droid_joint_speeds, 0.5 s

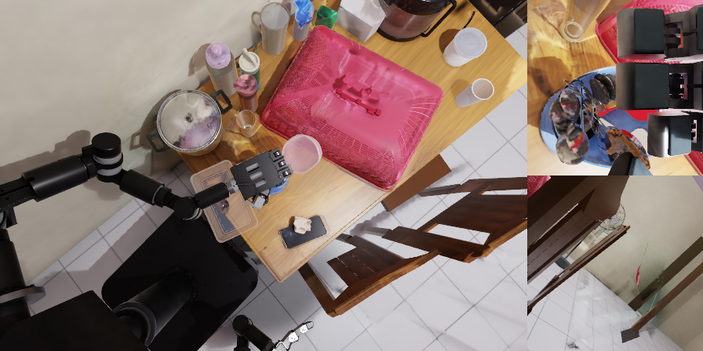R joints 96 -74 -122 -49 87 -127 -9, 342 -470 185, 93 -1 -36, 2 100 1, 114, tips -112 -40 144, -161 -174 131, -136 -195 131, -110 -215 123. L joints -140 -77 -18 68 -140 50 -75, 607 2 239, 5 11 -99, 95 29 8, 0, tips -108 77 121, -92 89 103, -55 88 99, -34 108 98. Camera 507 -60 1286, 8 8 -99, 69 -72 0

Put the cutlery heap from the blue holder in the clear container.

[0.00, 0.00, 0.00, 0.00, 0.00, 0.00, 0.00, 0.00, 0.000, 0.000, 0.000, 0.000, 0.000, 0.000, 0.000, 0.000, 0.000, 0.000, 0.000, 0.000, -0.12, -0.04, -0.02, 0.16, -0.23, 0.14, 0.26, 1.00, 0.000, 0.000, 0.000, 0.002, -0.002, 0.000, 0.000, 0.000, 0.000, 0.000, 0.000, 0.000]
